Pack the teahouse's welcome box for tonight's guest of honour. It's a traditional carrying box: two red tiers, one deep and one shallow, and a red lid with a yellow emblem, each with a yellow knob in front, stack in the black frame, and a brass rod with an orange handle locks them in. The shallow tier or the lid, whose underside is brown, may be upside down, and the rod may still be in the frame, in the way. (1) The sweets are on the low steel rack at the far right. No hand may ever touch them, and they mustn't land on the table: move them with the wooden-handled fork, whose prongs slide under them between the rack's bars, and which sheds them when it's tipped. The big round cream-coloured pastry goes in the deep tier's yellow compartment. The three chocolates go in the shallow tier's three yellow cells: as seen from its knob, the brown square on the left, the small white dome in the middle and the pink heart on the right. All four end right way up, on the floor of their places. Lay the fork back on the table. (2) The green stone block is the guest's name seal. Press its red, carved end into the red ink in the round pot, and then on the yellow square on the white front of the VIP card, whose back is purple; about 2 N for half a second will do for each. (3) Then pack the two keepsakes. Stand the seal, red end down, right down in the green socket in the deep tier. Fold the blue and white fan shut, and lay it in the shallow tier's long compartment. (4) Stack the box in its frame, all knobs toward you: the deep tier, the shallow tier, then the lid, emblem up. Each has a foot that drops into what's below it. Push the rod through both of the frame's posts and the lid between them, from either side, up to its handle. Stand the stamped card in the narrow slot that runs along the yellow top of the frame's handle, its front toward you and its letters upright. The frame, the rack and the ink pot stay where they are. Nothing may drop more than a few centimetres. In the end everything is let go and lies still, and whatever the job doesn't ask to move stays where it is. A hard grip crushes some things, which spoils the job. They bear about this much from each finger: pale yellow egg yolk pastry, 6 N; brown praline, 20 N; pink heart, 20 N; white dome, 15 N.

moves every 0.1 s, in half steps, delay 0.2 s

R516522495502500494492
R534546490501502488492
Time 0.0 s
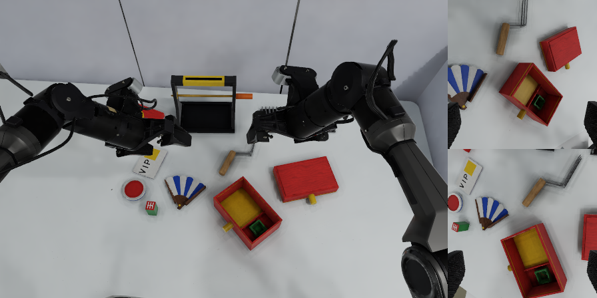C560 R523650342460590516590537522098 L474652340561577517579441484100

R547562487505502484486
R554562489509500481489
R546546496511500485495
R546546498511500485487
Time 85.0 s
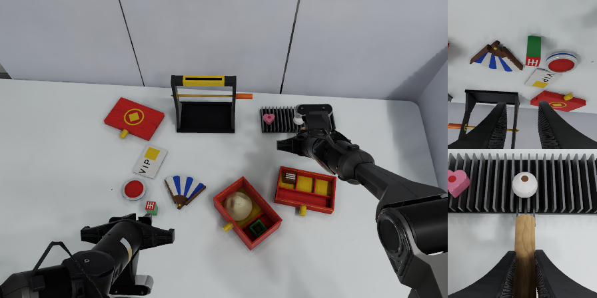C560 R550691367500581559600499501016 L460672310508576564400507505025

R493450476508502502490
R492452456506504502490
R487452443506504502490
R484460427502506502490
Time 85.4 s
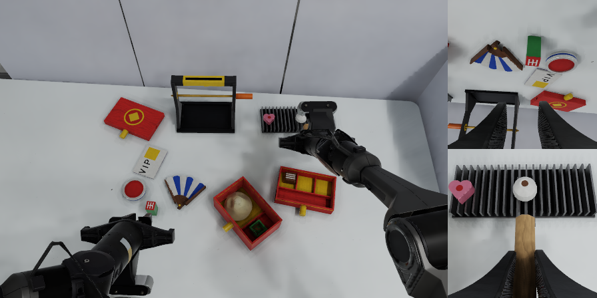C560 R550684363501579561600499499016 L460672310508576564400507505025

R484468419500510502490
R487480437500508500490
R489488435500508500490
R488492427500508500490
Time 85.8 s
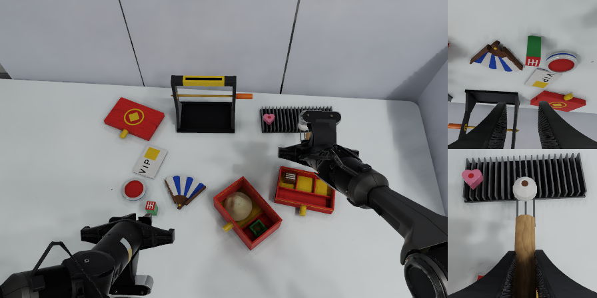C560 R549679352504579561600499494016 L460672310508576564400507505025

R489494437500508502490
R491496434498508502490
R490500426498510502490
R491500436498508500490
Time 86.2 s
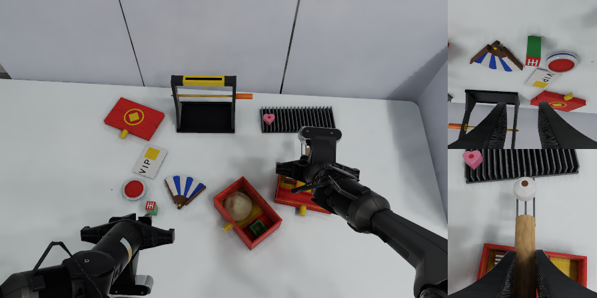C560 R547679342507579561599500490016 L460672310508576564400507505025

R493506438500508500490
R493508440500508500490
R493510442500508500490
R496506458
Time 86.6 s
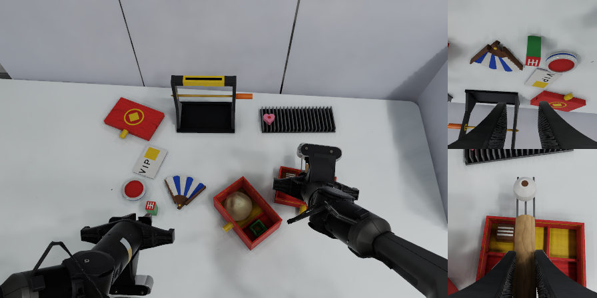C560 R546680332509580559599500485016 L460672310508576564400507505025

R498504466500504500490
R498504470
R498506470500504500490
R499506474
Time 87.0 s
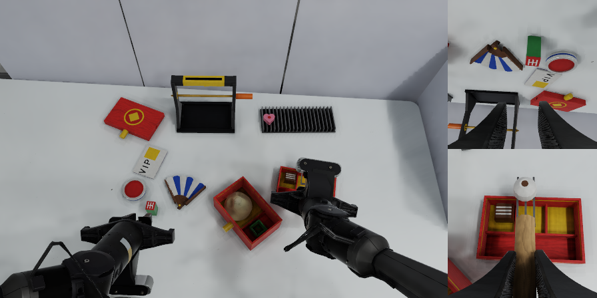C560 R545681326511580559598500482016 L460672310508576564400507505025

R499504476
R501502482
R501502482500500498490
R501504482
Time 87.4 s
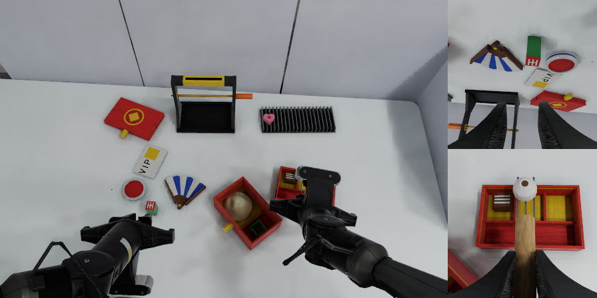C560 R545682323512581558598500480016 L460672310508576564400507505025

R501506482500502498490
R501504486
R501502490
R502500494
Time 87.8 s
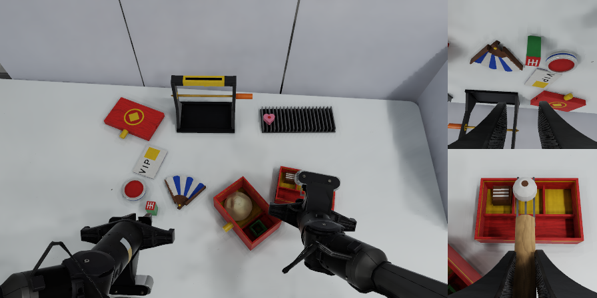C560 R544683321512581558598500479016 L460672310508576564400507505025

R502500494
R504500494
R502500494
R502500496
hold
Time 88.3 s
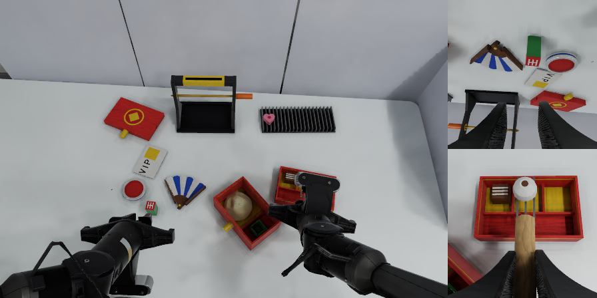C560 R544683320513581558598500479016 L460672310508576564400507505025

hold
hold
hold
R504504502496500500490
